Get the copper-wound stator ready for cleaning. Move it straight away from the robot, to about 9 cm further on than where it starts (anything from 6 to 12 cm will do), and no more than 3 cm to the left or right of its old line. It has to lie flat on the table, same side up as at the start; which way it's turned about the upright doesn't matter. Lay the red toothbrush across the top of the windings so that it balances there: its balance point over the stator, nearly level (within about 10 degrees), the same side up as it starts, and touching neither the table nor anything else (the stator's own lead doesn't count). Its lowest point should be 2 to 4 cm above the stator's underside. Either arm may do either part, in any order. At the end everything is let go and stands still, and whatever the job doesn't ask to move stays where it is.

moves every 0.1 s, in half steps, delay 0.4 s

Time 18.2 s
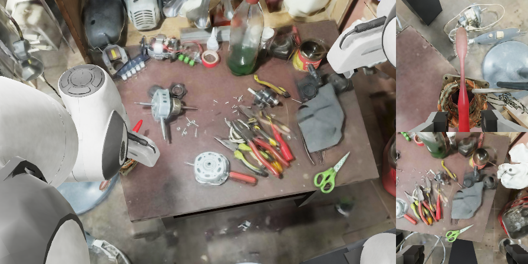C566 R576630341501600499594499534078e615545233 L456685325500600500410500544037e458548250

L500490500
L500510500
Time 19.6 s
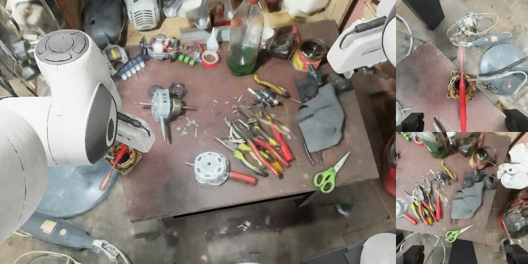C566 R576630341501600499594499534078e615545233 L456666325500600500410500544076e458541234

hold
hold
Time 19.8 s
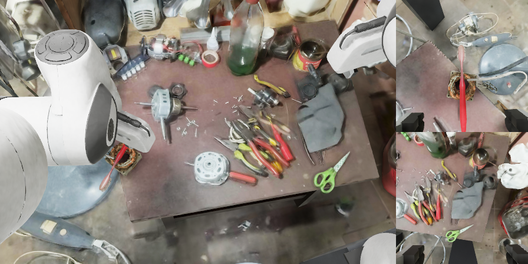C566 R576630341501600499594499534078e615545233 L456666325500600500410500544076e458541234

hold
hold
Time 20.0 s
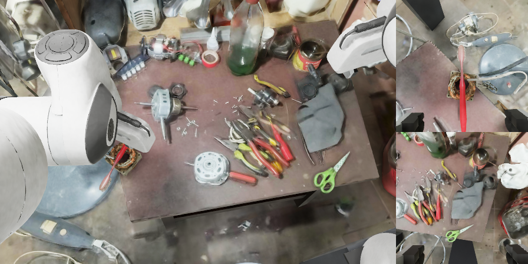C566 R576630341501600499594499534078e615545233 L456666325500600500410500544076e458541234

done
